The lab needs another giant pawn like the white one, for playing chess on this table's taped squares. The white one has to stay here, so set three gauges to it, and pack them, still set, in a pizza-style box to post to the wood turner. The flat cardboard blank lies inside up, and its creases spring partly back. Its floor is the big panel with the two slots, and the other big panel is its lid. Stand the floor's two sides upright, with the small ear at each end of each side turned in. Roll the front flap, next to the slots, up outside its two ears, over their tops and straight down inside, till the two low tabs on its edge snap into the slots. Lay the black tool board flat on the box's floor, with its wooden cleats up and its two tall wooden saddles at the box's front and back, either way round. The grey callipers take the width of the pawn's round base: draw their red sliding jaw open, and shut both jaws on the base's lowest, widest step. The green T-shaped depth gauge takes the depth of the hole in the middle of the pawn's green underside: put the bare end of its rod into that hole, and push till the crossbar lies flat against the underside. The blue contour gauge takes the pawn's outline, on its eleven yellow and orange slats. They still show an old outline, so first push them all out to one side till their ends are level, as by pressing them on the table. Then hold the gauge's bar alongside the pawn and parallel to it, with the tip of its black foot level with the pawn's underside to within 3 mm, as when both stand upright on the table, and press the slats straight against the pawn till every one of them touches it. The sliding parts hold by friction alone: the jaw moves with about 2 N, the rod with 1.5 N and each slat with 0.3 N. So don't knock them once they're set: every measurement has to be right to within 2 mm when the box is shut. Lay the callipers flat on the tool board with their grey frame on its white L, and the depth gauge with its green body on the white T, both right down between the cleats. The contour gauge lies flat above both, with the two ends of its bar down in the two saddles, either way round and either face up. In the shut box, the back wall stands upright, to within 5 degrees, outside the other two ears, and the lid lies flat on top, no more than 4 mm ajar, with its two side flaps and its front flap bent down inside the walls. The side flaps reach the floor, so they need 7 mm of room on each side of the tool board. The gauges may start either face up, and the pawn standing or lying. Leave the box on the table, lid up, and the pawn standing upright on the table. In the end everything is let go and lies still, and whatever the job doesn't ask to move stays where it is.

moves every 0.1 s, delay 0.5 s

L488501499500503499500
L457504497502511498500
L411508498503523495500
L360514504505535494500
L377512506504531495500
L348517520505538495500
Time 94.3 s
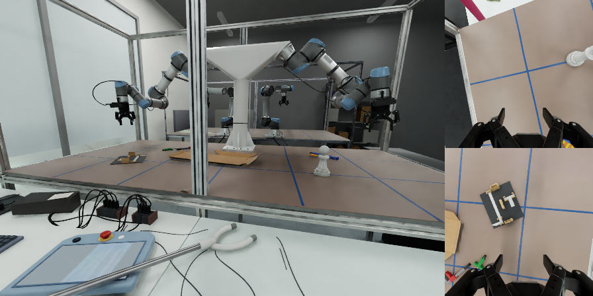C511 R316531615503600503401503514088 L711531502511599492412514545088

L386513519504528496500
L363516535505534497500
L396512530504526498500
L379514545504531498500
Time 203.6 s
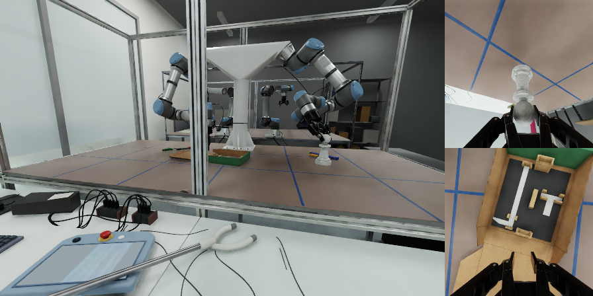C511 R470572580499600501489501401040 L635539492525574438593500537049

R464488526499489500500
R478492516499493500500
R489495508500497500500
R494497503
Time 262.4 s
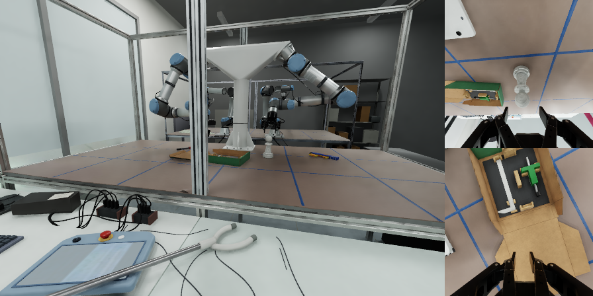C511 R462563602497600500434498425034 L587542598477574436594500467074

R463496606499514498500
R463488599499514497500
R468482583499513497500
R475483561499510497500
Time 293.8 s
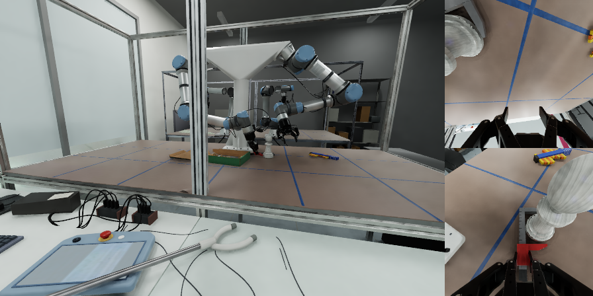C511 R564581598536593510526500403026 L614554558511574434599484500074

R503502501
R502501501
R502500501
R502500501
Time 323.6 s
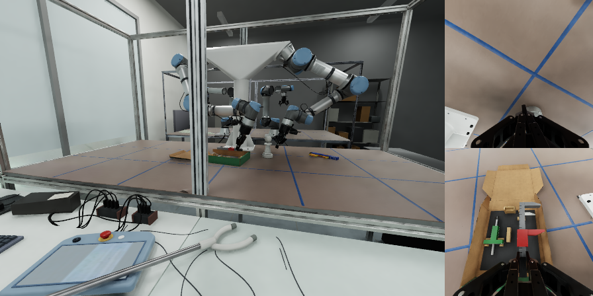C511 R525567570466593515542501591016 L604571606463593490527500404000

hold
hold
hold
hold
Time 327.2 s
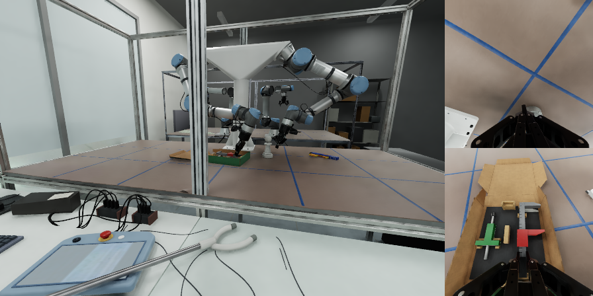C511 R524577571464592516542501591016 L604571606463593490527500404000

R502499500
hold
hold
hold
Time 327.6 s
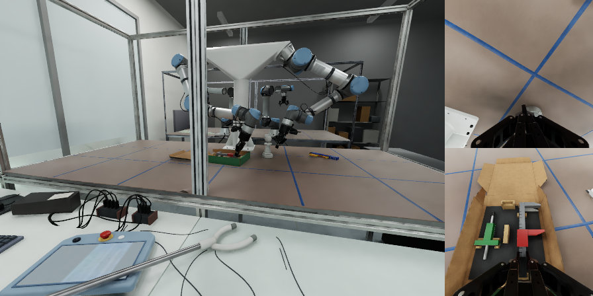C511 R524577571465592516542500591016 L604571606463593490527500404000

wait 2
R499501500
R499502500
R500503499500499501490
R500503499
R500503499
R500503500
R500503500
R500504500
R500504500
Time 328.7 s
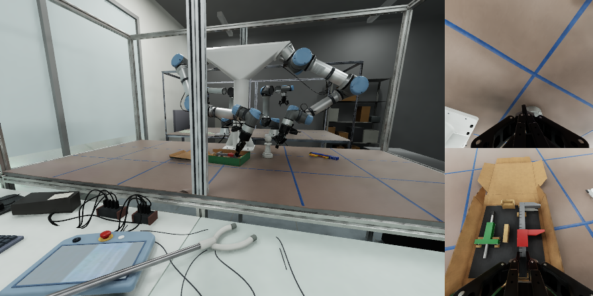C511 R524578571464592516542501591016 L604571606463593490527500404000

R500504500
R500504500
R500504500
R501504500
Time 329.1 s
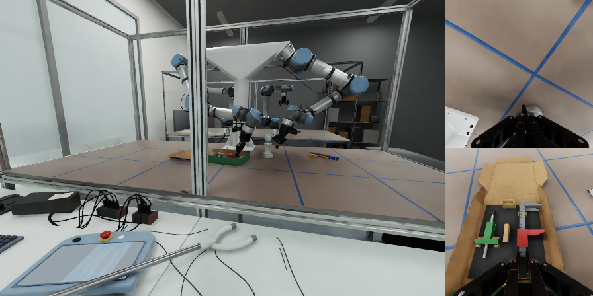C511 R524578571464592515541501591016 L604571606463593490527500404000

R501503500
R500503500
R500503500
R500503500
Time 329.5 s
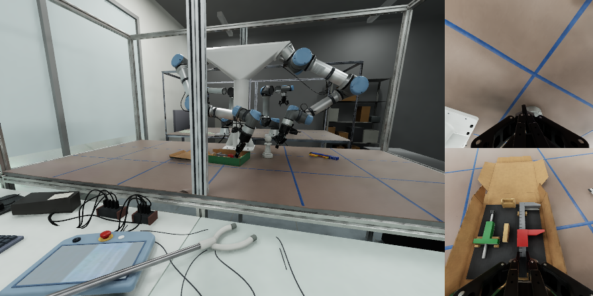C511 R524579571464592515541501591016 L604571606463593490527500404000

R500503500
R500503500
R500503500
R501503500
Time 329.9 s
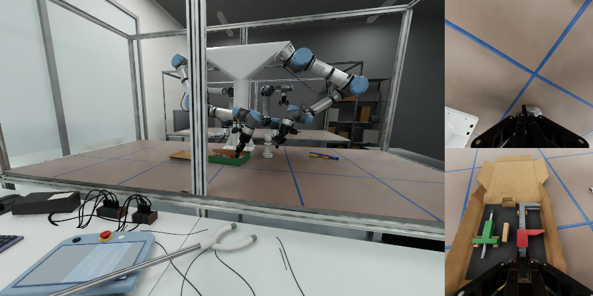C511 R524580571464592515541501591016 L604571606463593490527500404000

R501503500
R500500500
hold
R499499500
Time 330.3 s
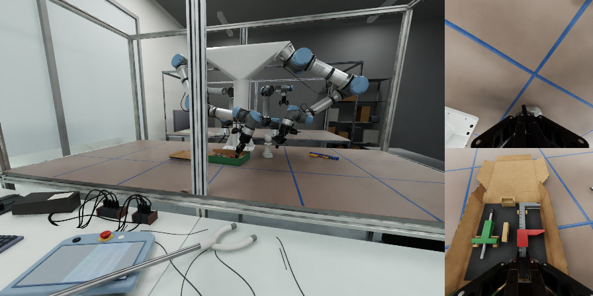C511 R524581571464592515541501591016 L604571606463593490527500404000

R499498501
R499498501
R498499501
R498500501
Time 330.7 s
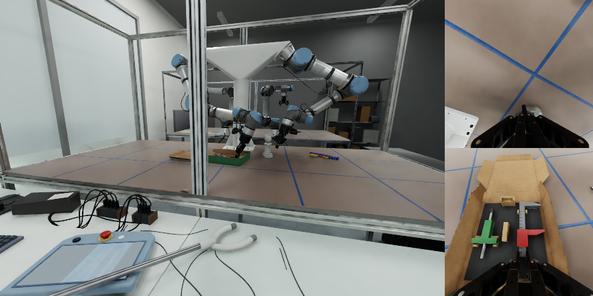C511 R524581570464592515541501591016 L604571606463593490527500404000

R498501501
R498501501
hold
hold
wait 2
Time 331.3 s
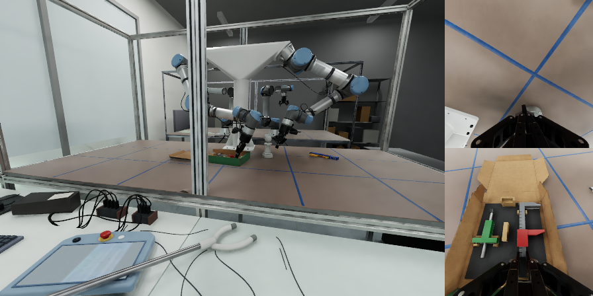C511 R525580571464592515541501591016 L604571606463593490527500404000

hold
hold
R500500499500500500514
R500500499500500500514
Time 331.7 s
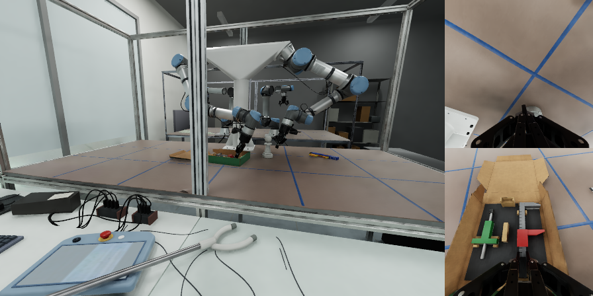C511 R524581571464592515541501591016 L604571606463593490527500404000

R500500499500500500514
R500500499500500500514
R500500499500500500513
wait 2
R501499499
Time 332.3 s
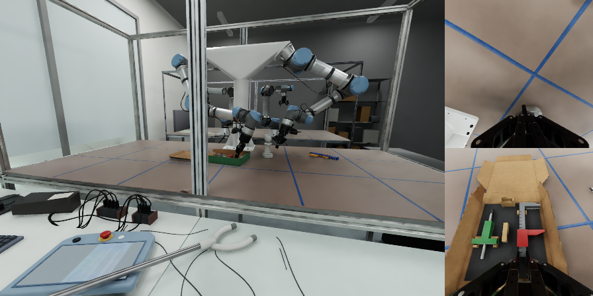C511 R524581571464592515541501591017 L604571606463593490527500404000

R501498499
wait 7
R500484501
R500468500
R500453500
R498444501
R497456501
R497470501
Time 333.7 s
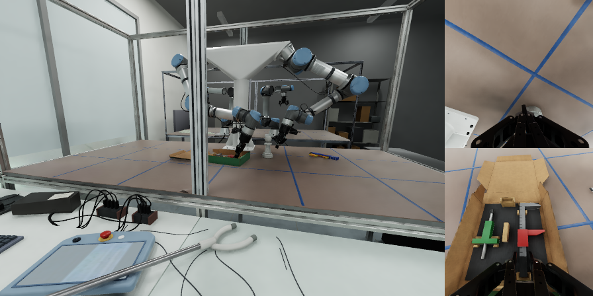C511 R524580571464592515541501591030 L604571606463593490527500404000

R497484501
R497494501
R497498501
R498501501
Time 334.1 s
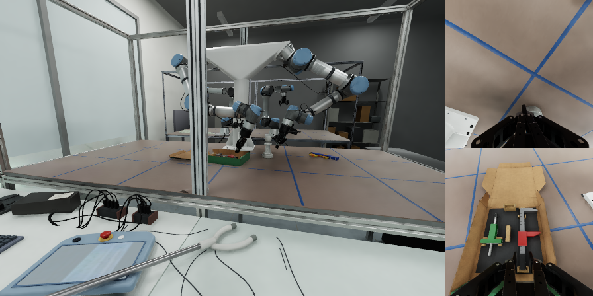C511 R525570570464592515541501591030 L604571606463593490527500404000

R498502501
R498502500
R499502500
hold
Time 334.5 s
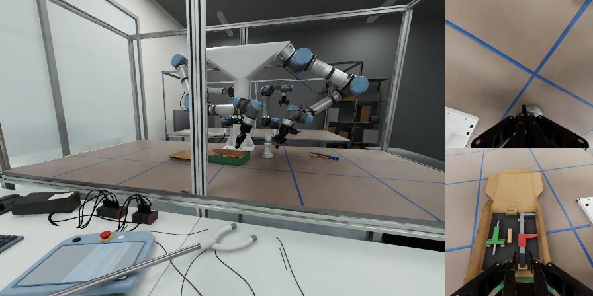C511 R525564570464592515541501591030 L604571606463593490527500404000

hold
hold
hold
hold
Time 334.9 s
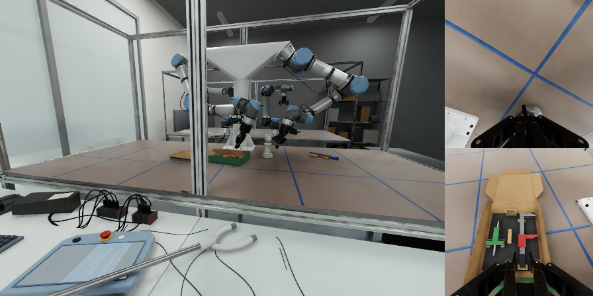C511 R524564571464592515541501591030 L604571606463593490527500404000

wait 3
L502501498501499499500
L508502494502496499500
L517504487503491498500
L528507479505484497500
L542509470507477495500
L554510463510470494500
L566510458511464493500
L577509454513458493500
L586507452513453492500
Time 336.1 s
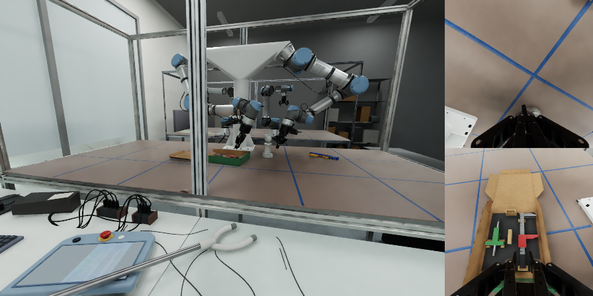C511 R524565571464592516541501591030 L605572605464593490530501405000

L594505453514448492500
L601502455514444492500
L605498459514441492500
L608495465513439493500
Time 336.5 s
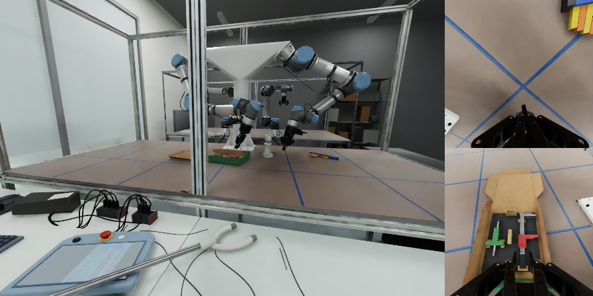C511 R524565571464592516541501591030 L617574597471595490551506414000

L608491471512438493500
L606489478511439494500
L601487485511440494500
L595485491510443495500
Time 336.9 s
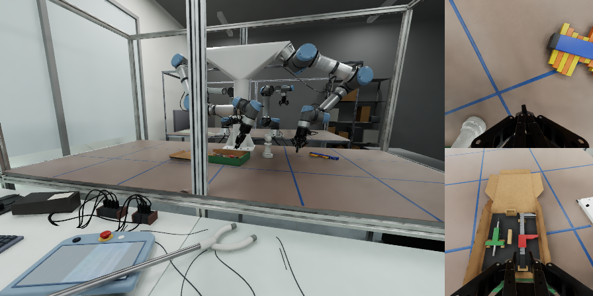C511 R524565571464592516541501591030 L638576586481598491582510443000

L586485497509447495500
L576485501508452496500
L565487504507459497500
L552489505505466497500
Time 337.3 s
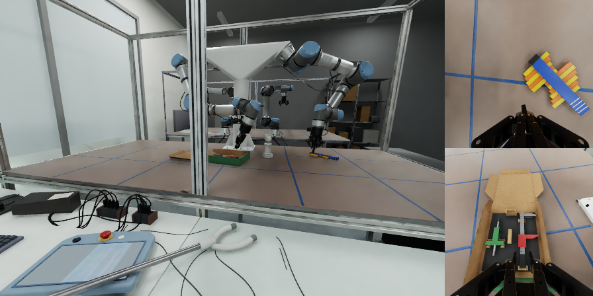C511 R524564571464592516541501591030 L664574579491599495599509491000

L537492505504476498500
L524495504502484499500
L514497502501491499500
L508498501501495500500
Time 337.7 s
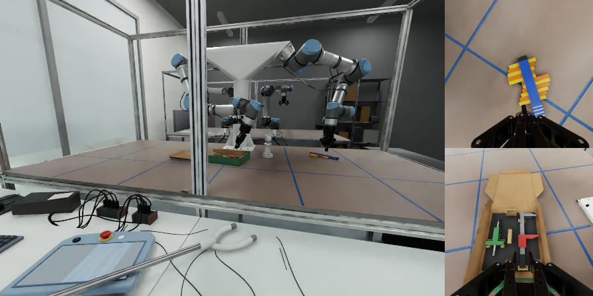C511 R524564571464592515541501591030 L685571577496600500593504536000

L505499501
L503499501
L502499501
hold
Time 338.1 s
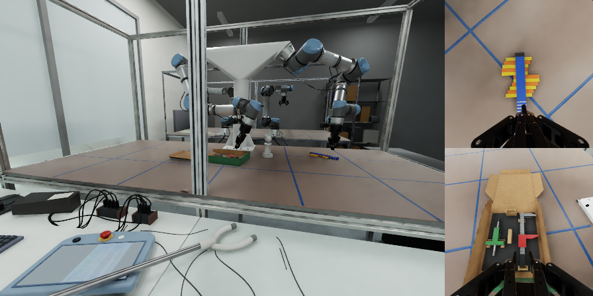C511 R524564571464592515541501591030 L695569578498600503583501556000

hold
hold
hold
hold
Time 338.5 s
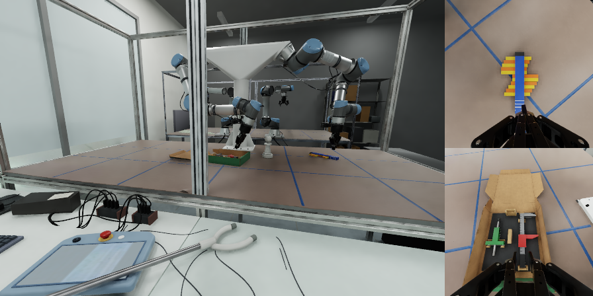C511 R524564571464592515541501591030 L696568579498600503581500559000

L498506498499501499540
L497512497499501499540
L496514496499501499540
L495517496500501500540
L494518496500500500540
L494518496500500500526
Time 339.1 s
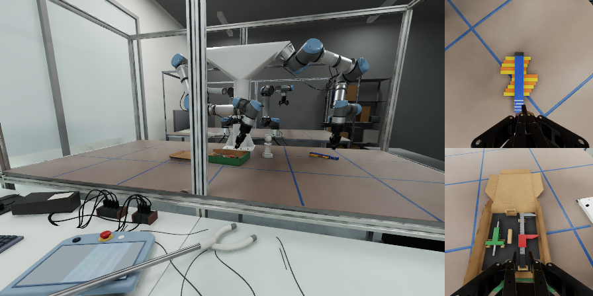C511 R524564571464592515541501591030 L697568579498600503581500559000

L495515496500500500515
L496514497500500500514
L496513498
L497513498
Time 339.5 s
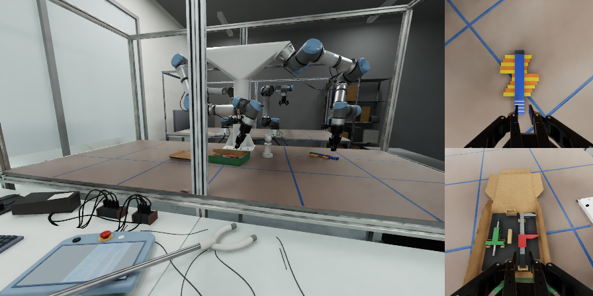C511 R524564571464592515541501591030 L696571578498600503581500559034

L497513499
L497512499
L497512499
L497511499
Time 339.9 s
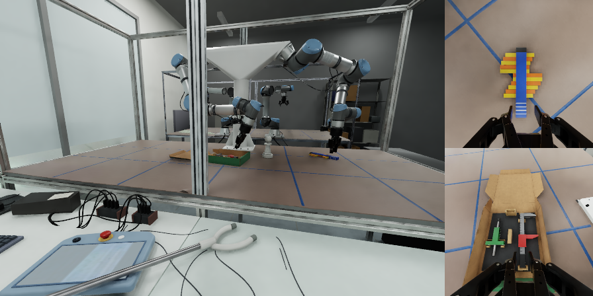C511 R524564571464592515541501591030 L696575577499600503581499559055

L497510499
L497509499
L497508499
L497507499
